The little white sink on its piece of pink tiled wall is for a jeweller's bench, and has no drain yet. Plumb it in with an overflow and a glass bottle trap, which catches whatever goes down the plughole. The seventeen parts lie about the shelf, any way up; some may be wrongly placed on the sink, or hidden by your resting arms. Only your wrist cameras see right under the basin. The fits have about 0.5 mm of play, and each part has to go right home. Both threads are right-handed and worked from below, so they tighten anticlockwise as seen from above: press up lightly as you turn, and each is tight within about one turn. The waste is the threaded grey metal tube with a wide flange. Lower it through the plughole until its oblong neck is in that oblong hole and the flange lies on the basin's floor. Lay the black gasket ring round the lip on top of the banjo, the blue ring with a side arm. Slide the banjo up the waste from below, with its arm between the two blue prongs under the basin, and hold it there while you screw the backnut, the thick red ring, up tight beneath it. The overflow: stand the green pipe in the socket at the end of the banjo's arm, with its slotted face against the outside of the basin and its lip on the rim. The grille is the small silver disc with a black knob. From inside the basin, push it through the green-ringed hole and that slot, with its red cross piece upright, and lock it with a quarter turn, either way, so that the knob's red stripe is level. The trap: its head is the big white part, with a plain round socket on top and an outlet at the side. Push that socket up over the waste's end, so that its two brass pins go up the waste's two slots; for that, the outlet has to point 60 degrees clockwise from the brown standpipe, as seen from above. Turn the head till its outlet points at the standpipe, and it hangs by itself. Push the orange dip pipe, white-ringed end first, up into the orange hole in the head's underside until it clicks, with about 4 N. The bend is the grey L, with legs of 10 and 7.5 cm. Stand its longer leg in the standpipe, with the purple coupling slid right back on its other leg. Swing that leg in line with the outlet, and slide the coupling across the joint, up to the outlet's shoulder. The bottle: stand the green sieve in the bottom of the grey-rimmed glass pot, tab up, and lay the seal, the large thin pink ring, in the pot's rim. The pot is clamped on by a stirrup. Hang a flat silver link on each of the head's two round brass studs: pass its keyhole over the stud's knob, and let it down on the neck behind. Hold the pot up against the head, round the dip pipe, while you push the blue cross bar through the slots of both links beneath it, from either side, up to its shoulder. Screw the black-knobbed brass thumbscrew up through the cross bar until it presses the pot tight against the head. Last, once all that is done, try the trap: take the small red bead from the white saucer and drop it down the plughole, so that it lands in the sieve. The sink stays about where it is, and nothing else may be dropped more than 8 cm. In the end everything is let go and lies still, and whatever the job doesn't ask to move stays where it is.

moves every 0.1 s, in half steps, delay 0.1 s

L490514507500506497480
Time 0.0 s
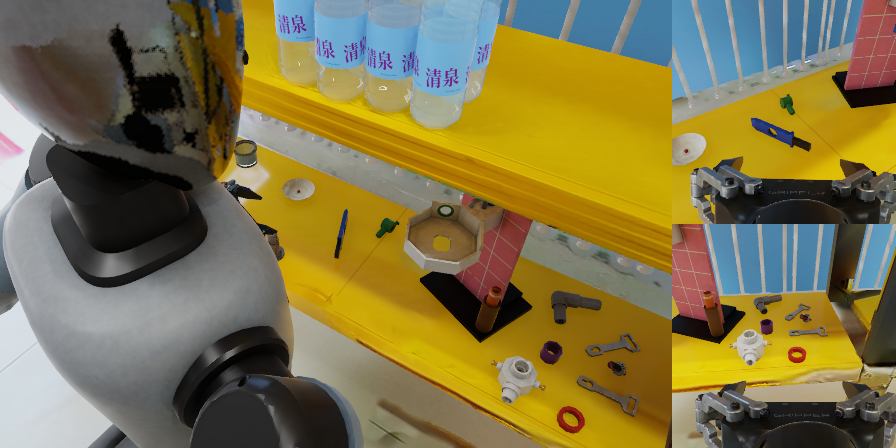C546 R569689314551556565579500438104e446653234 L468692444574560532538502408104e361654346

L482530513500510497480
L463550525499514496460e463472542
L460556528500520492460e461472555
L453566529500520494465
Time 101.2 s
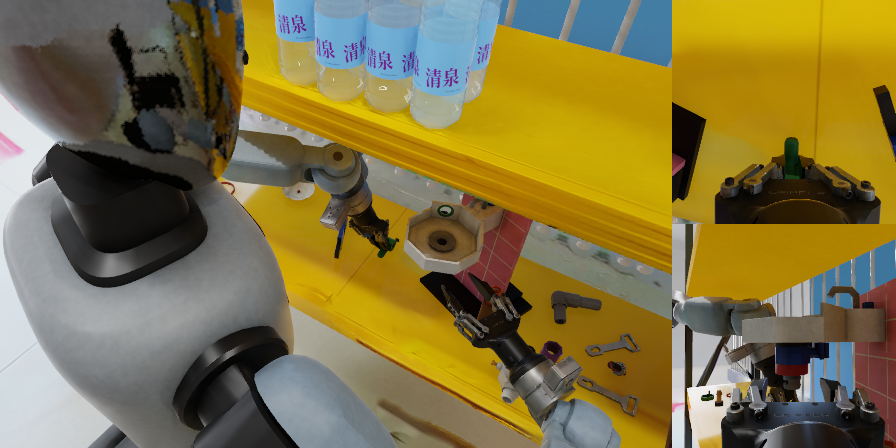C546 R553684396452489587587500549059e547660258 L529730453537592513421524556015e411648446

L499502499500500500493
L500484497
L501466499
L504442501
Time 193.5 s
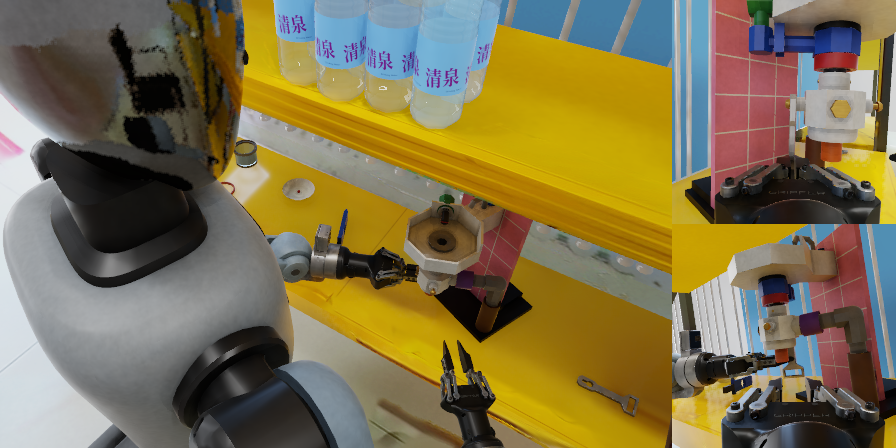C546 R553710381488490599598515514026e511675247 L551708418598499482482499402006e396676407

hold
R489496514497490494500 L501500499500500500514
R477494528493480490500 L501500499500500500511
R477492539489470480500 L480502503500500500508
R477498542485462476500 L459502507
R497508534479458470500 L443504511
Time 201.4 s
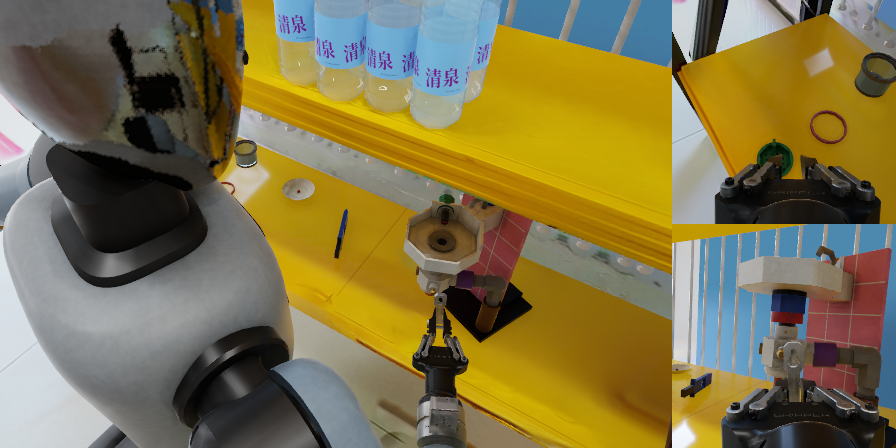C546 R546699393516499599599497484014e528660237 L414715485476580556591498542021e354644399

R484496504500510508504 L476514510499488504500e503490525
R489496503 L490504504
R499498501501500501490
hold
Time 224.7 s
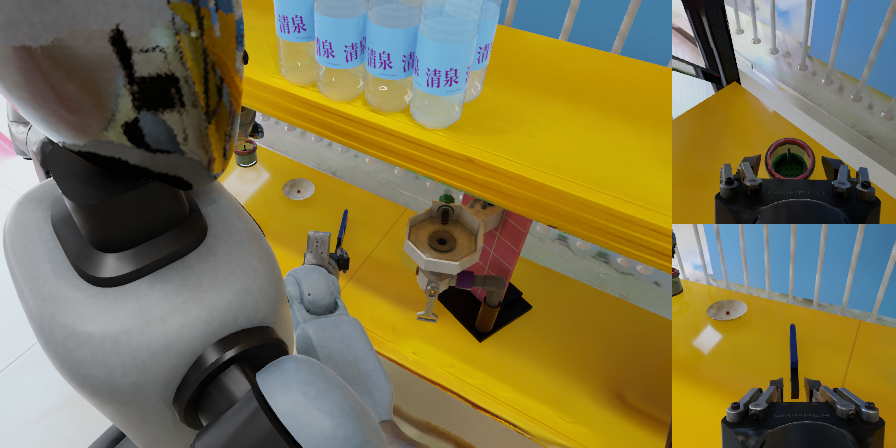C546 R499717446514554583599499485024e523682299 L437710536489572569599500515068e373631436

hold
hold
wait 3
R504524518
R508548534500500503500
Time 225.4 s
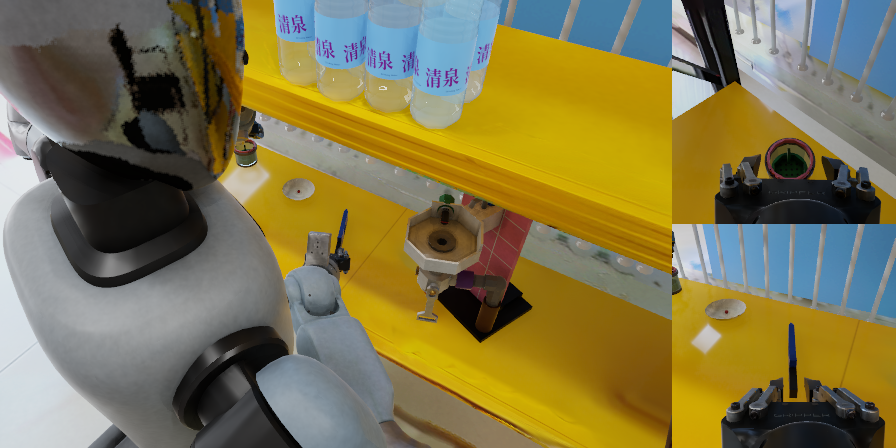C546 R500719447514554583599499484024e524681300 L437710536489572569599500515068e373631436

R508548534
R508538526e515488535
R503522520500500500493e521484530
R504514513499500499493
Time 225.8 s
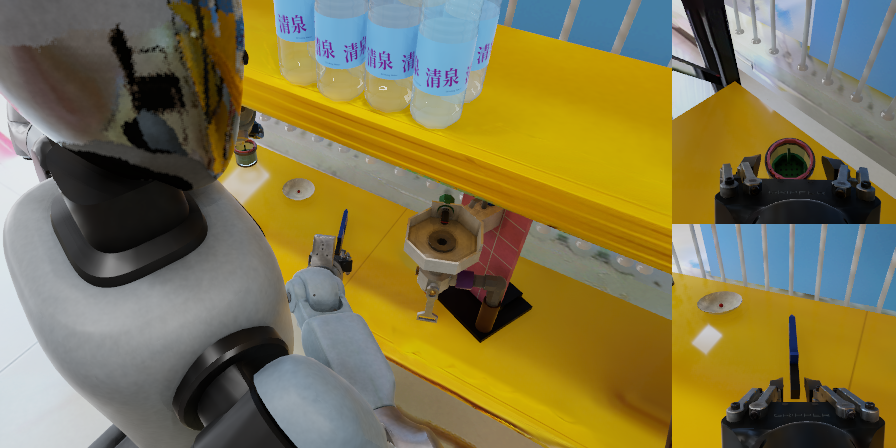C546 R501726452513554583599500484022e525680305 L437710536489572569599500515068e373631436

R499506507500500500478
R497500503500500500482
R499500501500500500491
R497500503500500500491
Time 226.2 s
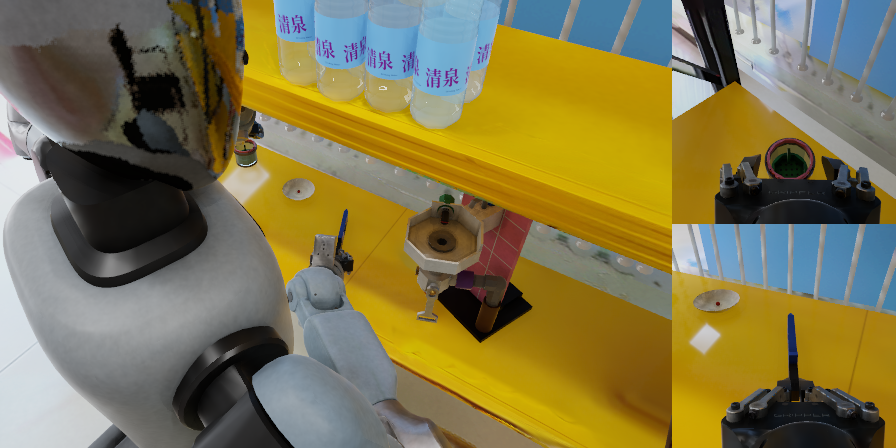C546 R501727453514555583599500484010e526679307 L437710536489572569599500515068e373631436

R496500501500500500491
R497482500
R499464501
R499442501e527484510
R501432501e534480514
R500452503
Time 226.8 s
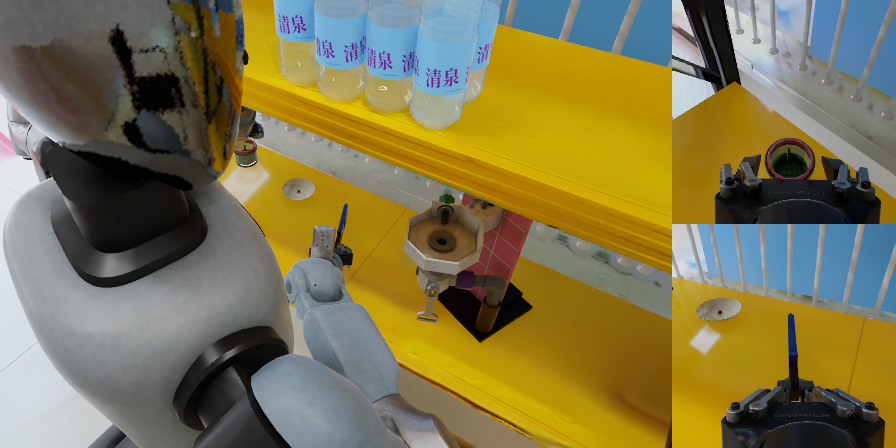C546 R501718453514555582599500483010e528678308 L437710536489572569599500515068e373631436

R497482503
hold
hold
R493502479497498506491 L496508496510502499500
R486504455496498513491 L490514490520506497500
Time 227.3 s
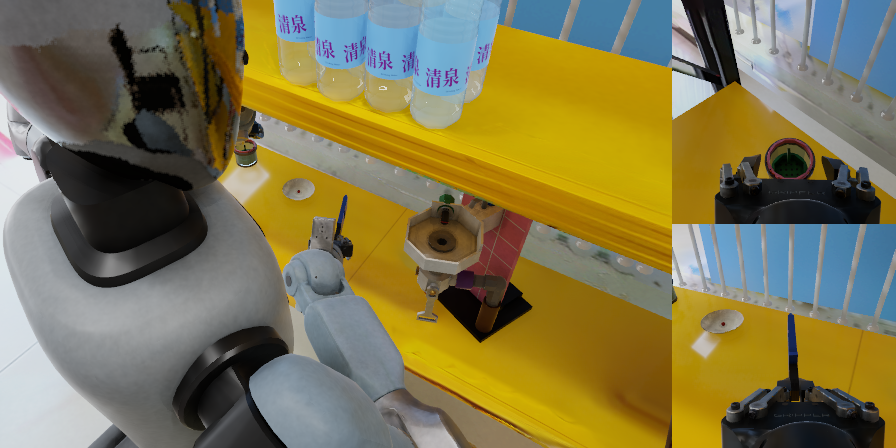C546 R500716452513556582599501484010e531677306 L437709537490569572599499515068e371631435

R476502428496496521491 L483530480530516499500
R467502412496494527491e536490425 L482530481538522499500
R467502395493494532491e543482410 L479538476537530500509
R467500387494492537491 L479538476538538502509
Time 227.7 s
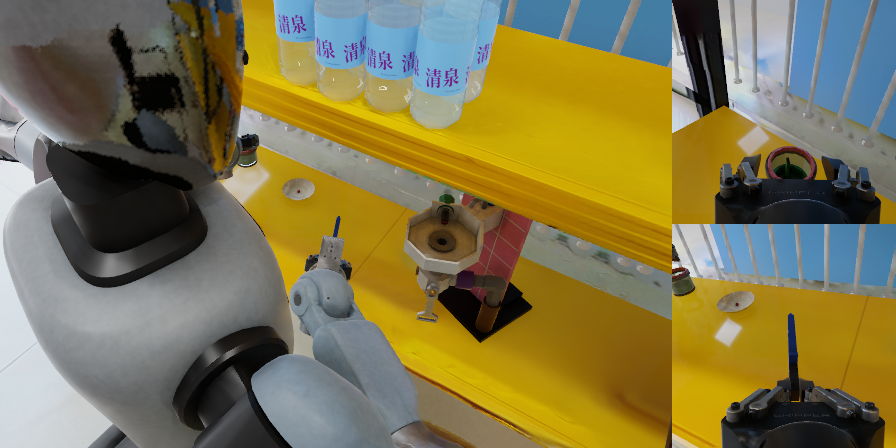C546 R495719434499561579597518487010e536675291 L436712535506546589600494497070e366629430

R468498385495492541491 L475534483531538503508
R475502384495494541491 L473534484524536504500
R485498391497496542491 L483518494518528504500e482524465
R491502394495496544491 L483520494511520503500e485530462
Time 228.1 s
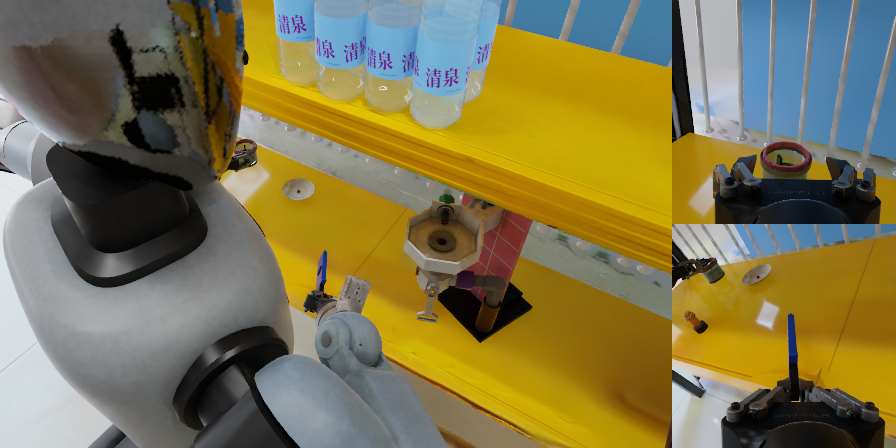C546 R490720410476560576588547490010e541668268 L435716532531528591595499468078e362631425

R502502400498498544491 L487506501506510500500
R509504401498500547491 L486502506
R525506400500502551491 L497500503e494518480
R537508401501504552491 Le495522475
